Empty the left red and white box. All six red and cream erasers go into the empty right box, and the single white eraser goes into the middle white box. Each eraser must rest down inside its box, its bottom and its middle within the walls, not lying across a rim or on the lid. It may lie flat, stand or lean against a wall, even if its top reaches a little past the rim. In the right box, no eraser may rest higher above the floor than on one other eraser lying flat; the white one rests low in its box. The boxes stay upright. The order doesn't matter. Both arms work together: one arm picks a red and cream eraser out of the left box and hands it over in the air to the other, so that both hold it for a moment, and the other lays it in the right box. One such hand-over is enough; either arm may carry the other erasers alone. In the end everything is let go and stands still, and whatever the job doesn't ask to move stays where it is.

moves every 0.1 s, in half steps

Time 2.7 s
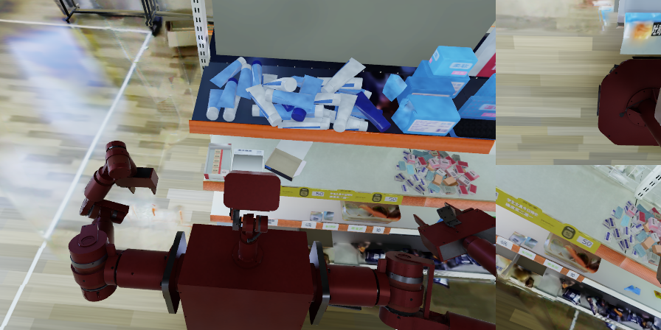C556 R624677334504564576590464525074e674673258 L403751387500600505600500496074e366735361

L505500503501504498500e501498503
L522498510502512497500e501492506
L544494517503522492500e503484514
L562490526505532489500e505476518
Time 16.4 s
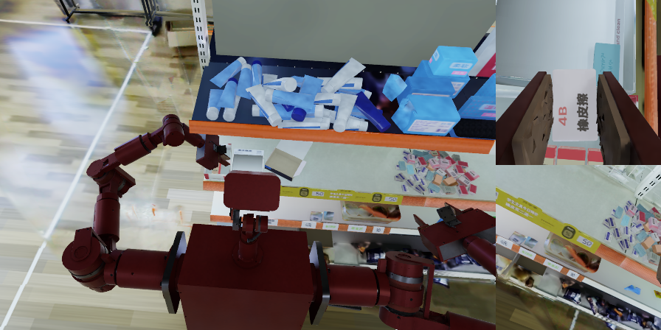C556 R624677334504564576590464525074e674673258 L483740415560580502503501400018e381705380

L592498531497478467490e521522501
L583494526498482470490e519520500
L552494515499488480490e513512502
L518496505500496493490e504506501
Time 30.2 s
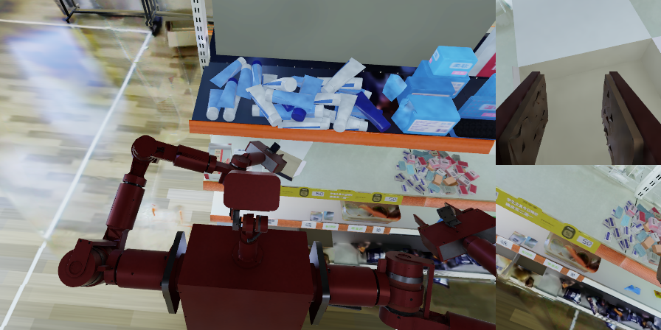C556 R624677334504564576590464525074e674673258 L534737423552564557572503431024e427672380

L472506496493508500500e453530517
L460508495490508501500e441540517
L450508496490510501500e430548516
L442508498491512499500e419556514
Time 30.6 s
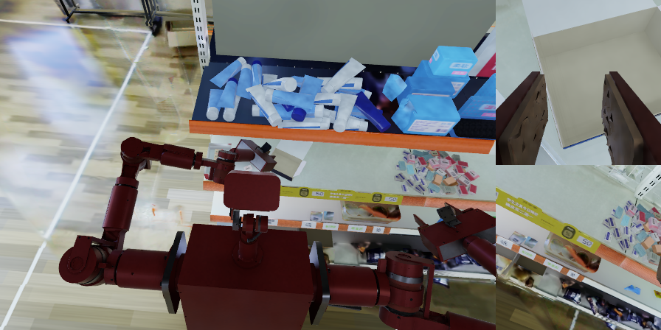C556 R624677334504564576590464525074e674673258 L525738422556568547566498424023e412682383

L433508500492514497500e414562508
L425508501494514498500e409566500
L419508504497512498500e409566493
L414506504498512496500e407566485
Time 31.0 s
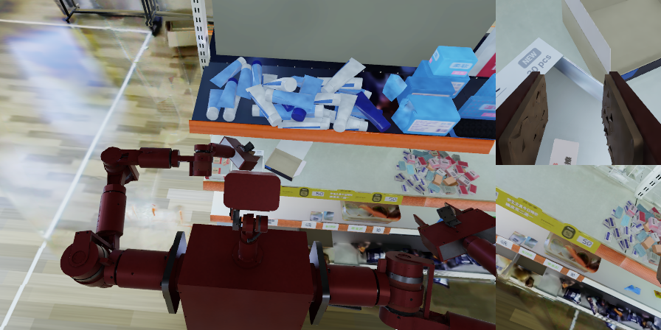C556 R624677334504564576590464525074e674673258 L509739422562568538556495417023e393695383

L410506503501512498500e408564476
L411508502503512499500e414560470
L413508501504510498500e420554465
L418508501506508499500e429548463
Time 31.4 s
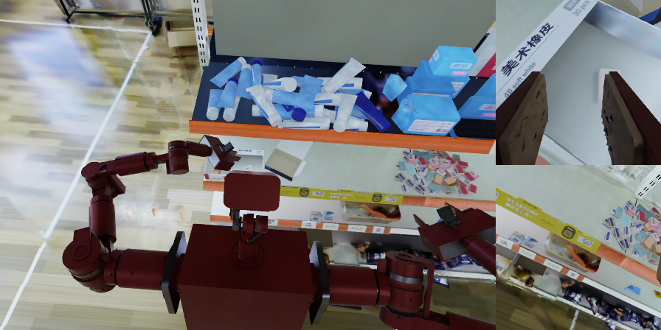C556 R624677334504564576590464525074e674673258 L490740422566567534548498412023e376707377

L426506500507508500500e439538465
L440506497504506501500e451530468
L454506497504504501500e466520475
L474504500e479512484
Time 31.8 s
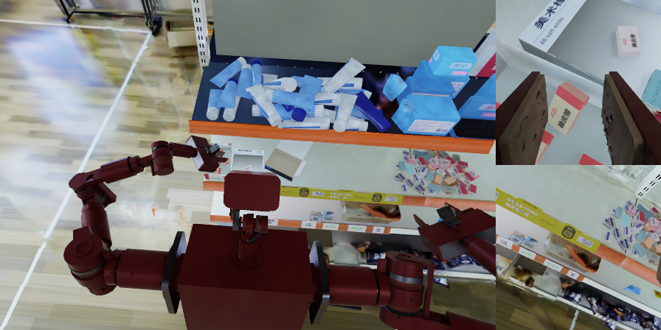C556 R624677334504564576590464525074e674673258 L479741422568565534544501410023e366713371

L490502501e493504496
hold
hold
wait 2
L499510504498512503511
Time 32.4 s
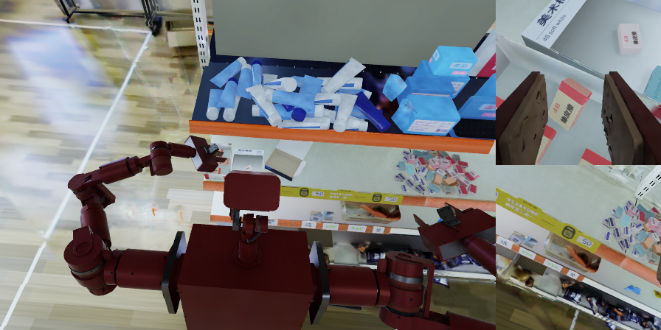C556 R624677334504564576590464525074e674673258 L478742422568566532542502409028e366713371

L502522508498524506511
L502516508498518503500
L505516508498522503500
L505522510498530506500
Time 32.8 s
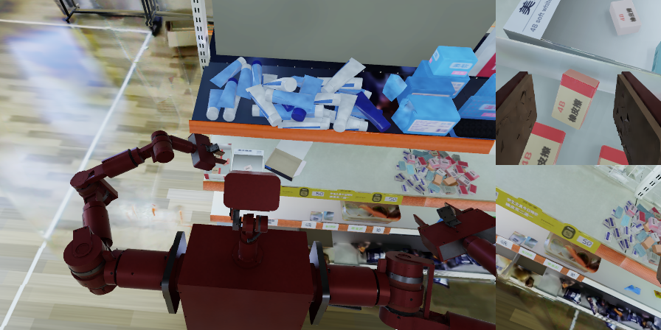C556 R624677334504564576590464525074e674673258 L479746424570569519524502403034e369711373

L505524508497530508500
L506524506497532508500
L507522504497532505500
L509520501497532505500
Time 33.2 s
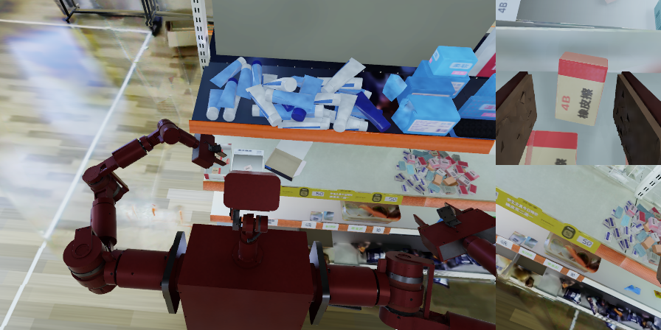C556 R624677334504564576590464525074e674673258 L479752425568573500499502400034e378710377

L508522498496532507500
L509522494495532508500
L506512494497518505478
L504500498499504502478
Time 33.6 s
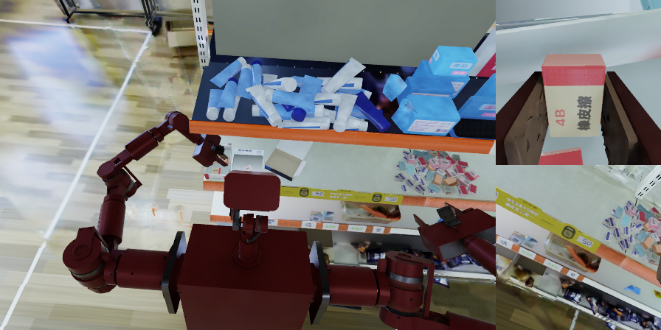C556 R624677334504564576590464525074e674673258 L481755424564575487481499402021e388708381

L500500500500500500492
L500500500500500500492
L500500500500500500492
L494490501501494496490
L489480502500488493490
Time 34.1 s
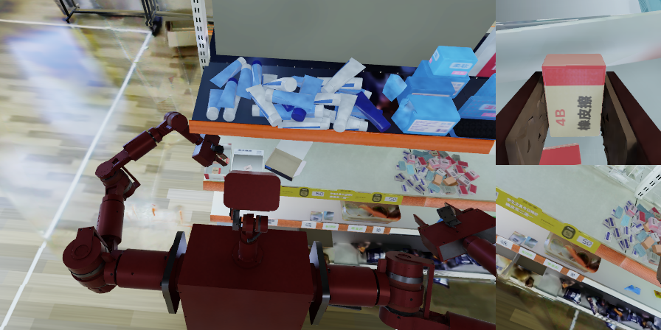C556 R624677334504564576590464525074e674673258 L480754424566574489484499401021e385709380

L488476504501484491490
L489474502501484491490
L492474502500484493490
L494474501500484493490
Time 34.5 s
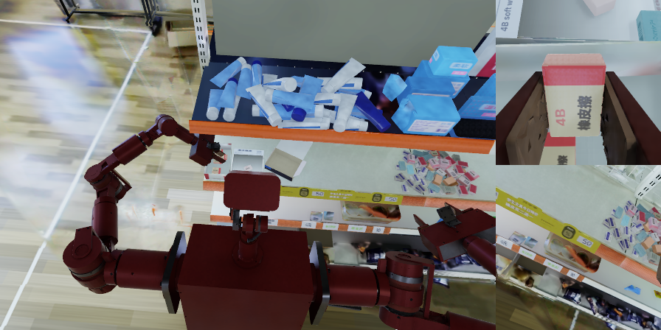C556 R624677334504564576590464525074e674673258 L479749425571570496495499400020e378709378

L494486501502492494490
L496486502503490495490
L497476501502484494490
L497482501501490496490
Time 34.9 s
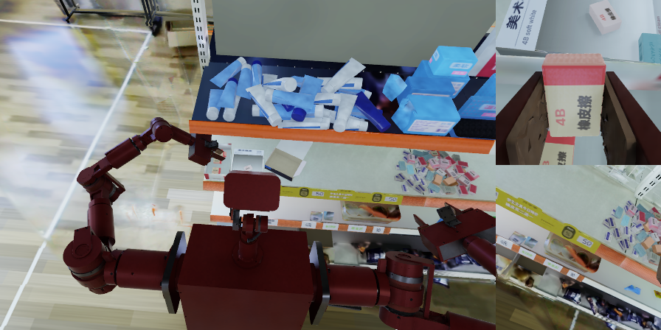C556 R624677334504564576590464525074e674673258 L478744425574567504505500400020e372710375

L497484501502490497490
L497476501502484494490
L497482501501490496490
L499494502
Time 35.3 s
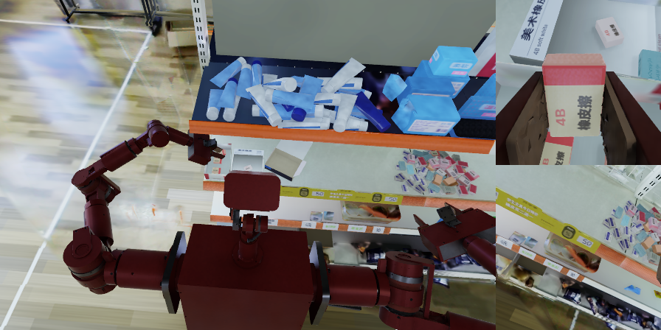C556 R624677334504564576590464525074e674673258 L478740425576565510513501401020e369710374

hold
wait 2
L517500499e508496505
L567498500497498498490e542484523
L624494500492498497490e585466541
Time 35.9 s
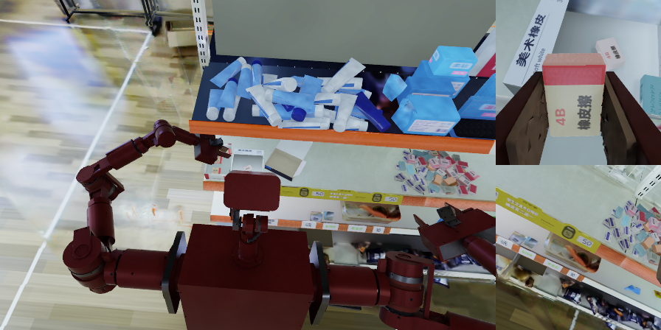C556 R624677334504564576590464525074e674673258 L488740425576564510515498401020e376707377

L665492493492498497490e621448548
L686492482496496499490e643434541
L687494476501496503490e655426527
L675492473505496503490e655426508
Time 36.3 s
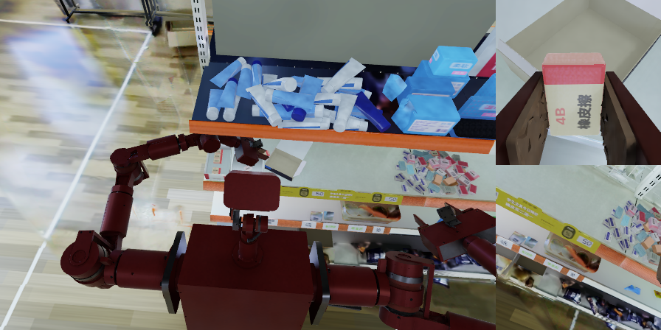C556 R624677334504564576590464525074e674673258 L526739422576564512519496402020e405694384

L646492473508496503490e637434491
L611494477508496503490e605450485
L566496483506498502490e564472487
L523498494e522490495
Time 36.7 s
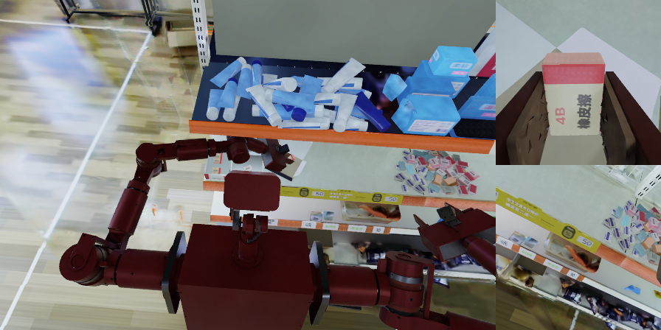C556 R624677334504564576590464525074e674673258 L546738418575565516521500402020e425685382

hold
hold
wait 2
L501512503499498504490
L502524504499498509490
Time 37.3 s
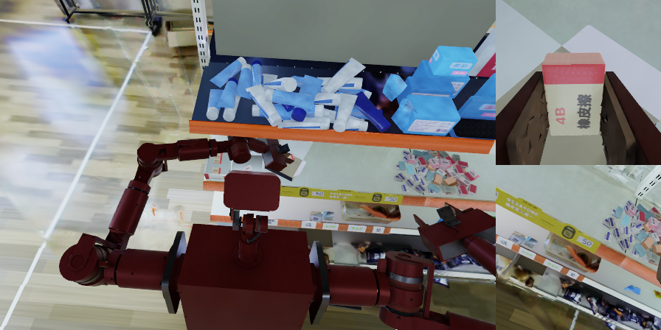C556 R624677334504564576590464525074e674673258 L546739419574565517522501402020e426684382

L505524503497498508490
L504524505497496508490
L504528505498496511490
L503522502497498508490
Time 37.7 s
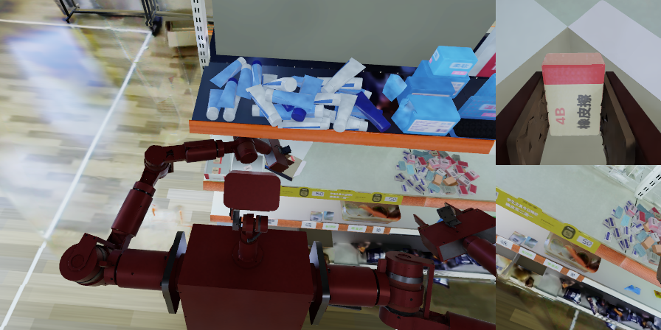C556 R624677334504564576590464525074e674673258 L547744420568571518525501403020e432685380

L503522502497498508490
L502526504498496511490
L503520502497498508490
L503520502498498506490
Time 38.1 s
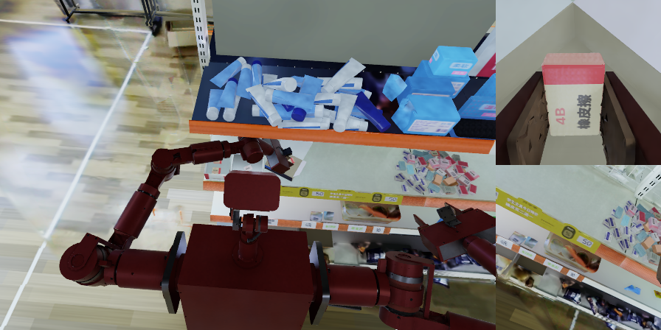C556 R624677334504564576590464525074e674673258 L548749421563576518526501404020e437687378

L503526502497498508490
L503518499498500506490
L502516497498498506490
L501520498497498508490
